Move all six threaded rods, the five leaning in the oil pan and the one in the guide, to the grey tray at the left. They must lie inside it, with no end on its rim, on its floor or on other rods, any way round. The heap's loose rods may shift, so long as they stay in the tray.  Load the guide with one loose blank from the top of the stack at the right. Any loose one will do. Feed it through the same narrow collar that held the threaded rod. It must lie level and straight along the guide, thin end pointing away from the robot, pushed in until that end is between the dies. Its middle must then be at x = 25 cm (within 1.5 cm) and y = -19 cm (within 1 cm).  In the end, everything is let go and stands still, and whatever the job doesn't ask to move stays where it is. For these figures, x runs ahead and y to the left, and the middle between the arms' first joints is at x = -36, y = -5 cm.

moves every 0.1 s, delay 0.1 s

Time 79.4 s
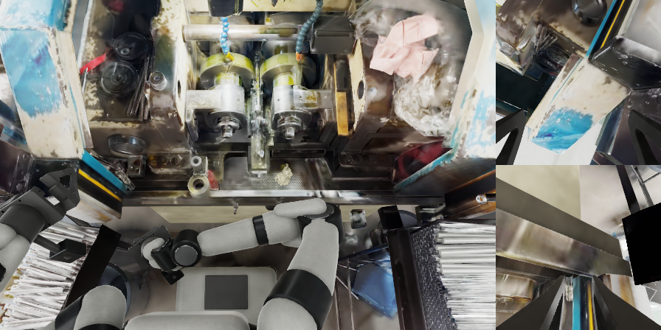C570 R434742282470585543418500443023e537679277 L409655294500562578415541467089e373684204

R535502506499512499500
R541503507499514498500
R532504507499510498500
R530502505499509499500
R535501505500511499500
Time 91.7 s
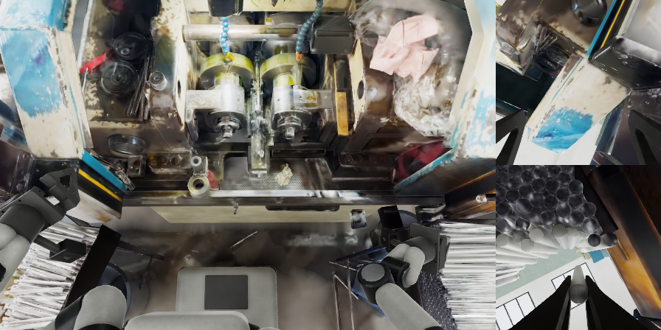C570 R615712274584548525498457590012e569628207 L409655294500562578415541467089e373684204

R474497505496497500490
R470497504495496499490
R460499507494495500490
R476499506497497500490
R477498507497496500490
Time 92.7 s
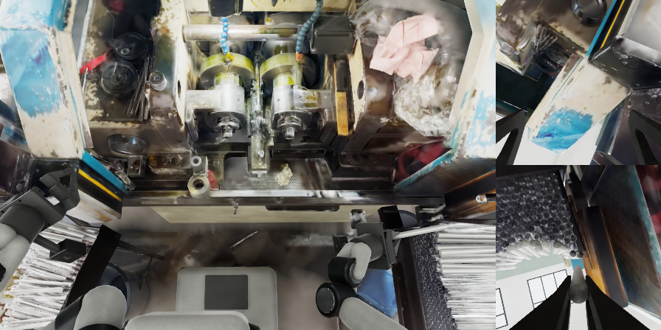C570 R583710278581550530480476595012e569629208 L409655294500562578415541467089e373684204

R465502507492490500490
R464503507491488499490
R466502507493488499490
R466503507493488499490
R465504508493487498490
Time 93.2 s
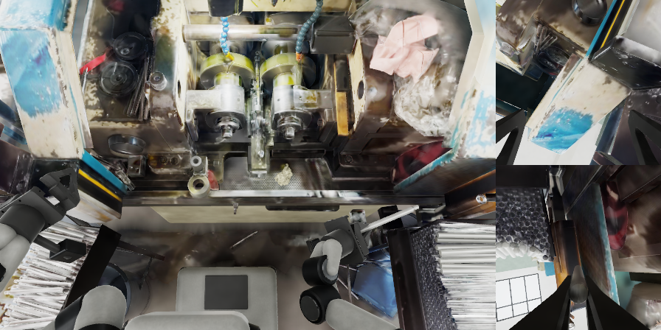C570 R567710281576553538463487592012e570630211 L409655294500562578415541467089e373684204

R469504508495488498490e506508509
R470506509496487498490e507510509
R471511505494486498490
R479513498493490499490
R475505507497488499490
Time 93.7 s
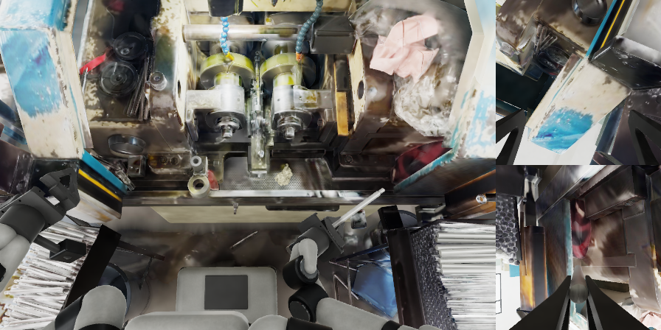C570 R553712285568554549444495583012e572633216 L409655294500562578415541467089e373684204

R466504513498483498490
R471504510498486499490
R472505510498486499490
R467505512498483499490
R473504510499486499490
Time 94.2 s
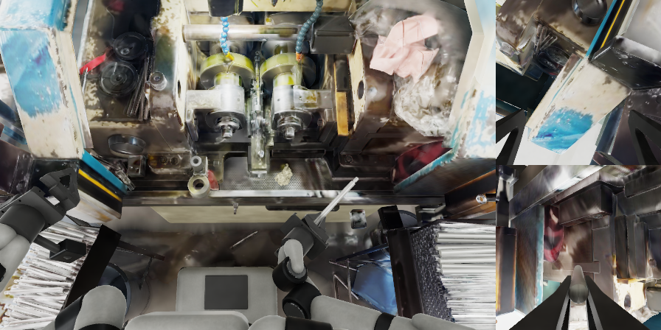C570 R542714289558554561428499569012e572634221 L409655294500562578415541467089e373684204

R475504510500487499490
R469505514500483499490
R463507517500479499490
R465507518501479499490
R467508518501479499490
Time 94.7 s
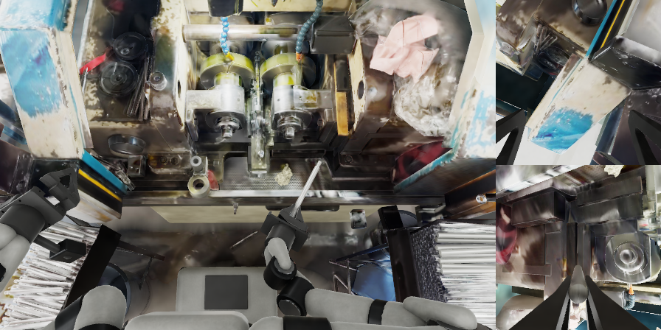C570 R528716296540553575412500547012e572637228 L409655294500562578415541467089e373684204

R466507518502479499490
R468509521501481499490
R469511524501481499490
R479508517501487500490
R483509517500489500490
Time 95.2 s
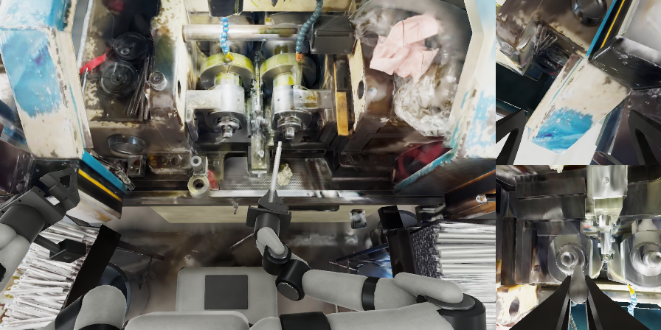C570 R513719307514549586401501515012e572640237 L409655294500562578415541467089e373684204

R482511524500489500490
R485507523501490500490
R488506517500493500490
R491506517499495500490
R493504520500496500490
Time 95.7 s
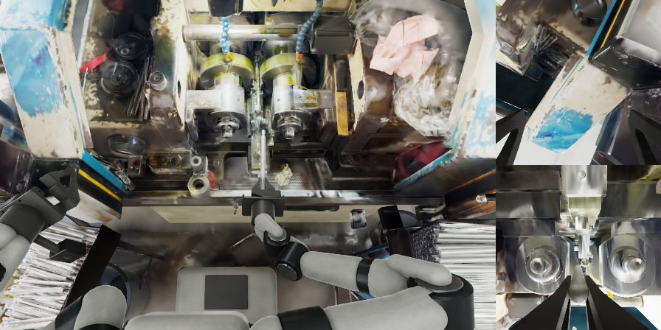C570 R509722316504548587400501504012e570642243 L409655294500562578415541467089e373684204

R493502511
R495503508e495498509
R496503508e495498509
R496499511
R495497510
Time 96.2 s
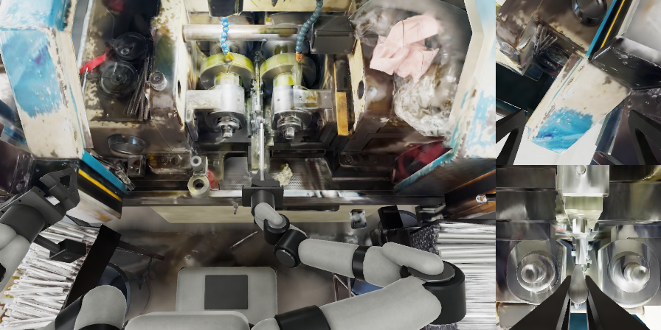C570 R508724322503549587400501502012e569643247 L409655294500562578415541467089e373684204

R496498509
R497500505
R497500506
R496500507
R497500507
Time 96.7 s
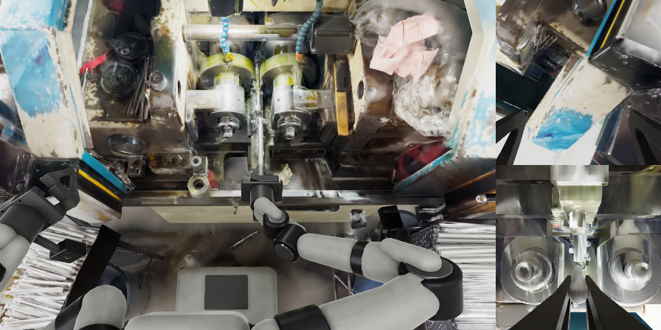C570 R508723326502548588400501502012e568643248 L409655294500562578415541467089e373684204

R496501503
R496501500
R497501500
R497501500
R497501500
R497501500
R497501500
R497501500
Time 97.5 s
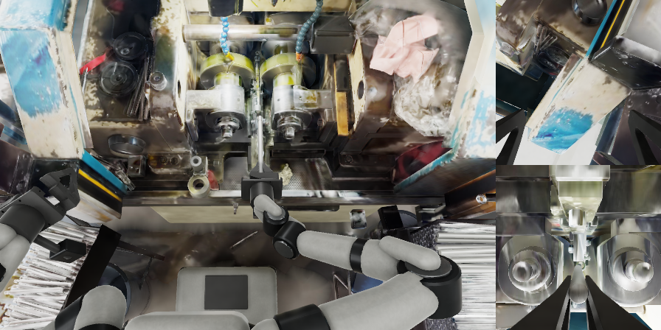C570 R507723327502548587400501502012e568643249 L409655294500562578415541467089e373684204

R498501500
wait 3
R500500501
R499500502
R499501505
R499501507
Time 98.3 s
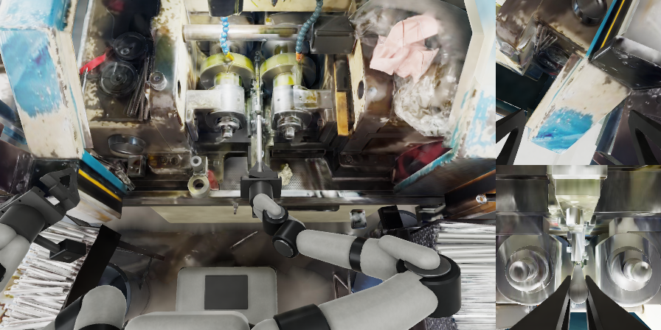C570 R507723328501548588400501501012e568644250 L409655294500562578415541467089e373684204

R500501510
R499502511
R499502512
R499501512
R499500514
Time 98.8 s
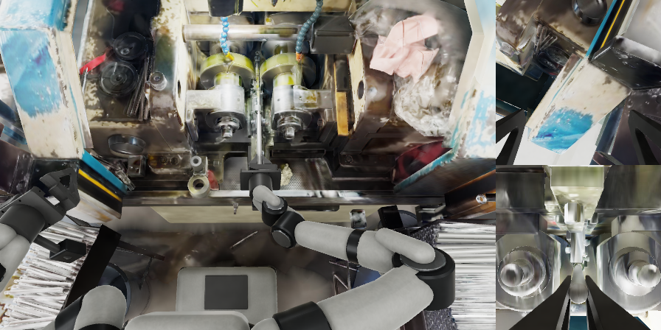C570 R507723333501548587400501501012e567645252 L409655294500562578415541467089e373684204

R500501515
R499501519
R499501522
R499500527
R499500529
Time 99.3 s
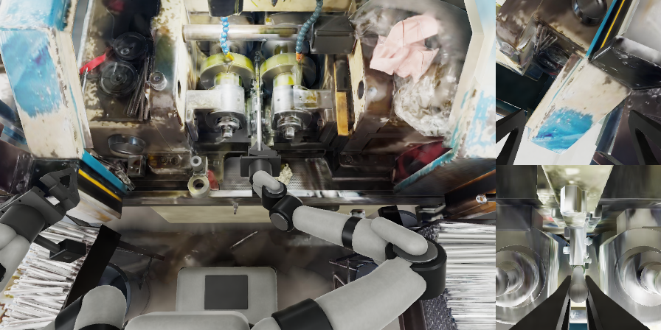C570 R507723343501548587400501501012e565647256 L409655294500562578415541467089e373684204

R499500529
R498501524
R498501517
R498502513
R499501512
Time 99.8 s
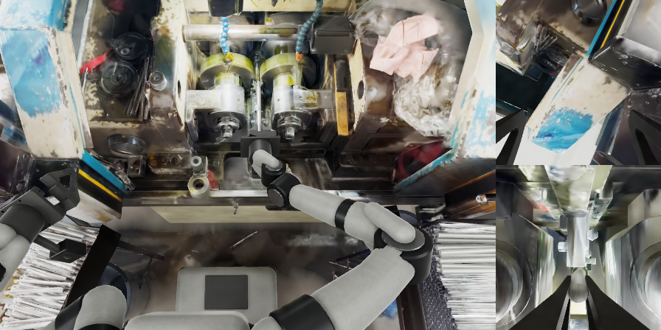C570 R507723356501548588400501501012e562649262 L409655294500562578415541467089e373684204

R499500511
R500501508
R500501505
R500501505
R499500506
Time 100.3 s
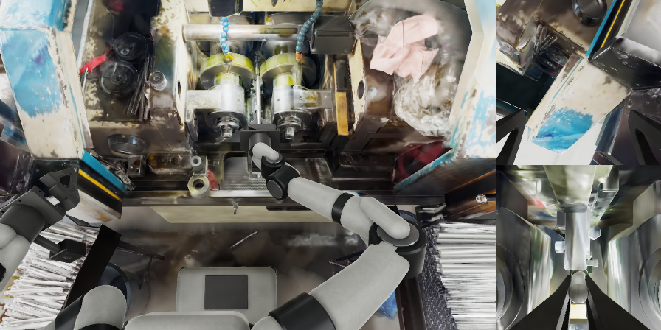C570 R507723360501548587400501501012e560650264 L409655294500562578415541467089e373684204

R500500507
R500501505
R500500503
hold
hold
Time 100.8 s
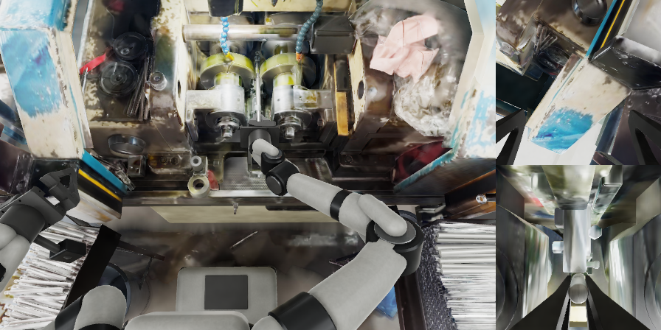C570 R507723362501549587400501501012e560651265 L409655294500562578415541467089e373684204

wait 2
R500500501500500500521
R500500501500500500521
R500500500500500500518
R500503498
R500503498
R500503498
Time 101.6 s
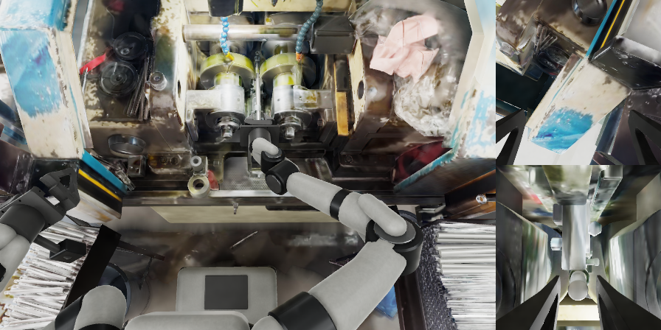C570 R507722363501548588400500501031e560651264 L409655294500562578415541467089e373684204

R500502498
R501502496
R501500495
R501499491
R501496487
R504493484
R506491482
R506491478
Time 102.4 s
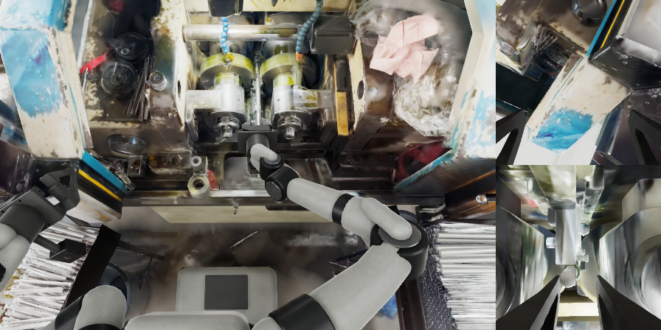C570 R505721357499549587400499499031e561649262 L409655294500562578415541467089e373684204

R506490475
R506490475
R506490478
R506491482
R505494490
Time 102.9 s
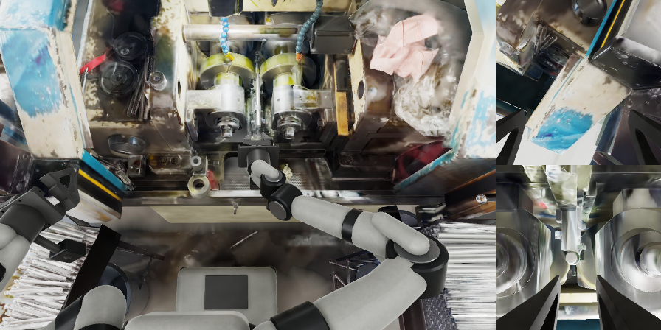C570 R505717345499549587400500499031e565644256 L409655294500562578415541467089e373684204

R506496491
R505496490
R503496489
R504496492
R504495493
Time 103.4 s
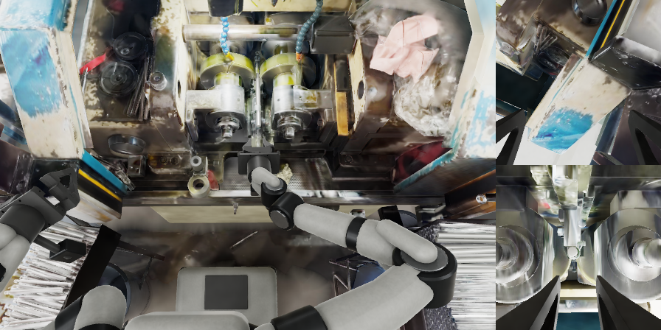C570 R505716340499549587400500499031e566642253 L409655294500562578415541467089e373684204

R505497495
R504497495
R504497493
R503497493
R504498497
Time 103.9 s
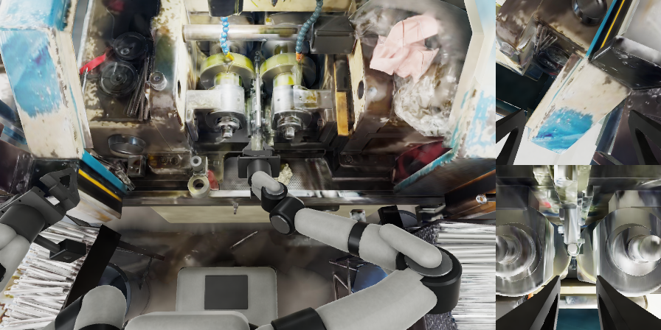C570 R505715337499549587400500499031e567640251 L409655294500562578415541467089e373684204

R504498500
R504499500
R504499499
R504499500
R504499500
R504499499
R504499499
R504499499
R504499499
R503499499
R502499500
hold
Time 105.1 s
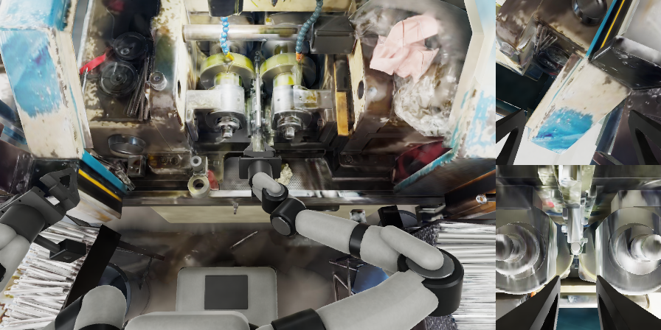C570 R506714337500549587400500500031e567640250 L409655294500562578415541467089e373684204

hold
hold
hold
hold
hold
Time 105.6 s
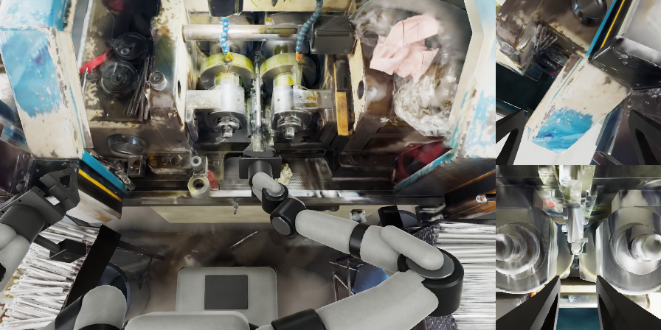C570 R506714337501549587400500500031e567640250 L409655294500562578415541467089e373684204

hold
hold
hold
hold
hold
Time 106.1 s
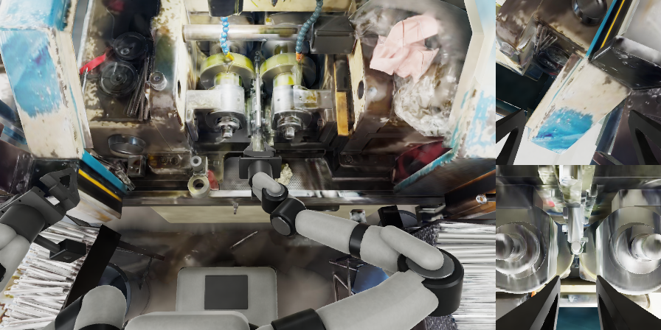C570 R506714337501549587400500501031e567640250 L409655294500562578415541467089e373684204

hold
hold
hold
hold
hold
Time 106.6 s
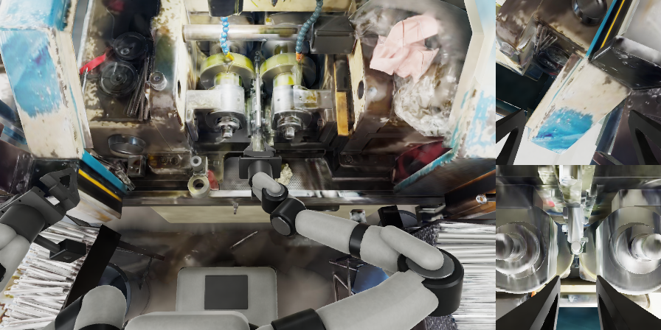C570 R506714337501549587400500501031e567640250 L409655294500562578415541467089e373684204

done
